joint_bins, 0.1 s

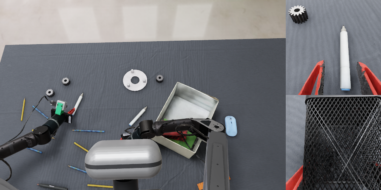R joints 11 159 -65 -22 -59 -18, 283 43 40, -18 54 -82, 95 33 0, 75. L joints -7 119 -71 -91 -32 103, 514 316 54, 76 -30 -57, -36 -93 0, 39. Camera 27 -46 1208, 43 -2 -90, -5 -100 0

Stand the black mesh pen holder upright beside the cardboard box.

141 128 138 136 126 139 96 128 128 128 128 128 128 112
